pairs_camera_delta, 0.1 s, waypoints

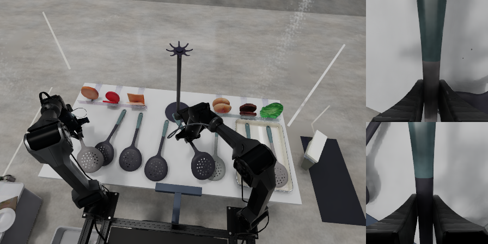R 24 76 884, -16 53 83, 86 -34 38, 14. L -480 63 919, 5 62 78, 85 -43 29, 14. Camera 913, 3 -54 -84

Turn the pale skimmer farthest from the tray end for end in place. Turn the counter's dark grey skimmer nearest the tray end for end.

R: position x=-1 y=-8 z=-10 rotation rx=+7.4 ry=-7.9 rz=-17.3 grip=-14 | L: position x=-2 y=-5 z=-6 rotation rx=+3.9 ry=-9.3 rz=-17.4 grip=-14
